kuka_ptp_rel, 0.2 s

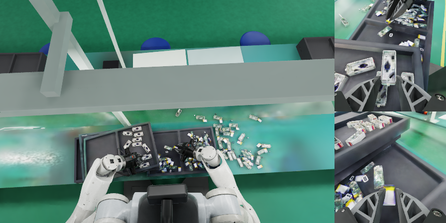R joints -109 -58 80 -116 5 30 44, 310 -72 112, 35 71 -61, 84 -53 -13, 18. L joints 121 -44 -97 -132 2 34 -63, 248 137 165, 18 -61 -77, -96 -29 1, 22. Camera 78 -1 1315, 37 -2 -93, -6 -100 0

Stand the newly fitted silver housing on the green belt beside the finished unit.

R: PTP_REL {A1 11.66, A2 5.95, A3 -2.99, A4 8.80, A5 0.08, A6 -8.17, A7 11.42}
R: GRIP(2.2)
L: PTP_REL {A1 -11.87, A2 -3.61, A3 12.79, A4 1.02, A5 3.60, A6 9.32, A7 3.28}
L: GRIP(7.0)
